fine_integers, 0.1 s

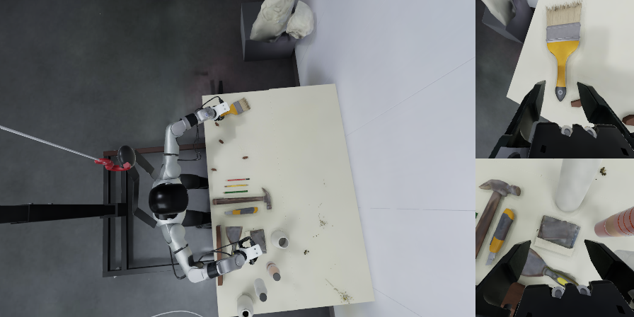R 344 -251 118, 53 18 -83, 31 -95 0, 82. L 260 461 65, 41 34 -85, 33 -92 -21, 49. Camera 283 -45 1360, 3 18 -98, 99 -11 1
34414,-25148,11822,-28801,-4587,-8838,8151,26037,46122,6546,-27452,-3908,-6777,4874

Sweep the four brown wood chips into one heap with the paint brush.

34402,-25163,11803,-28811,-4593,-8832,8160,26293,46691,4926,-27448,-3995,-6792,4994
